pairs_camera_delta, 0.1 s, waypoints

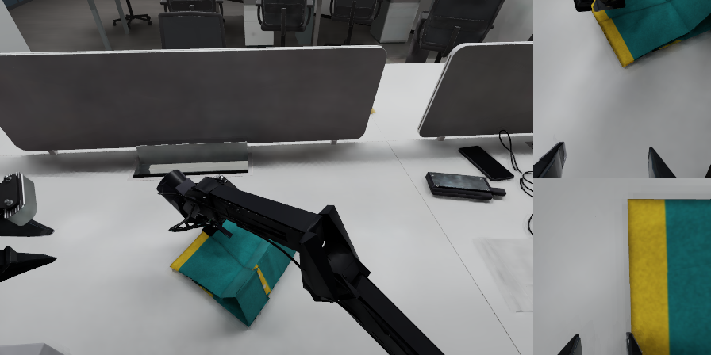R -159 102 740, -11 20 97, 76 65 -5, 29. L -348 106 442, 49 29 82, 52 66 -54, 54. Camera 621, 0 -72 -69

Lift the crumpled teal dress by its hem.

R: position x=+1 y=+3 z=+1 rotation rx=-0.4 ry=-0.1 rz=-0.2 grip=+1 | L: position x=+0 y=+0 z=+0 rotation rx=+0.0 ry=+0.2 rz=+0.0 grip=-1
